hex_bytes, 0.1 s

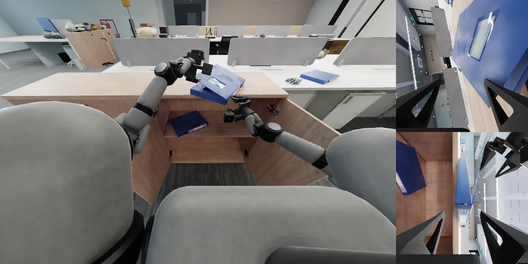R 171 314 516, -48 0 88, 1 -100 0, 74. L 13 190 650, 51 38 77, -22 92 -31, 89. Base. Camera 1219, 0 72 70, 100 0 0

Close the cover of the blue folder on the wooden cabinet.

6E482C80D80E8057BE2A27DB8748377D87F27F501F800800800
